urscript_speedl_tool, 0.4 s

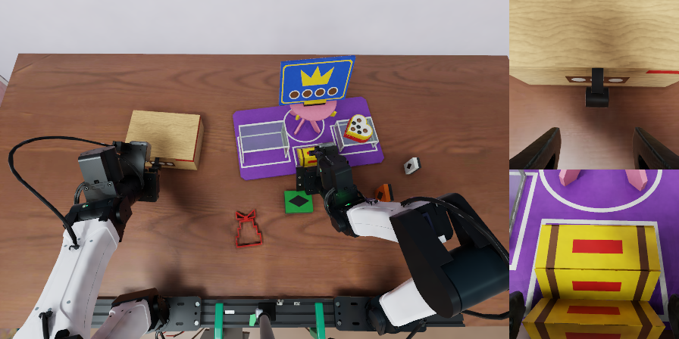R 172 768 297, -12 68 73, 99 1 15, 90. L -249 680 241, 4 80 60, 100 0 -8, 45. Camera 793, 1 94 35, 100 -1 0

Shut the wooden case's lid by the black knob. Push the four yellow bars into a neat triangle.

speedl(in_tool([-0.008, 0.000, -0.007, 0.00, 0.00, 0.00]), a=5) # right
rq_move(12) # right
speedl(in_tool([0.000, 0.000, 0.000, 0.00, 0.00, 0.00]), a=5) # left
rq_move(132) # left
